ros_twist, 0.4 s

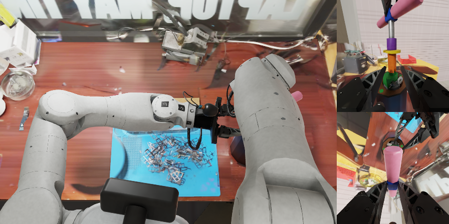R 397 -282 389, 31 -39 -87, 78 62 0, 24. L 394 -237 255, 2 -100 0, -100 -2 -1, 43. Camera 0 -62 1121, 41 7 -91, 17 -98 0

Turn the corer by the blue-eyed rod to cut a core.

right_twist: {linear: {x: 0.002, y: 0.001, z: 0.004}, angular: {x: 0.00, y: -0.01, z: -0.30}}
right_gripper: {position: 0.000}
left_twist: {linear: {x: 0.000, y: 0.000, z: 0.000}, angular: {x: 0.00, y: 0.00, z: 0.00}}
left_gripper: {position: 0.044}
